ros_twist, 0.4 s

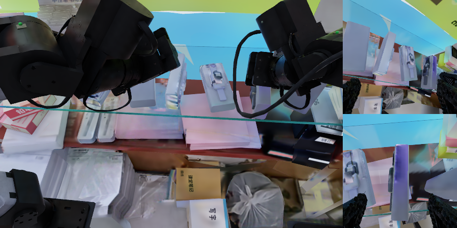R 322 -170 131, 65 -5 -76, -9 -100 -2, 76. L 259 83 215, 75 -26 -61, 11 -86 50, 94. Camera -81 -4 539, 56 10 -82, 10 -99 -5

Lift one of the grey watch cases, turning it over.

right_twist: {linear: {x: 0.004, y: 0.007, z: -0.050}, angular: {x: -0.01, y: 0.07, z: 0.02}}
right_gripper: {position: 0.076}
left_twist: {linear: {x: 0.019, y: -0.017, z: -0.032}, angular: {x: 0.03, y: 0.02, z: -0.02}}
left_gripper: {position: 0.094}
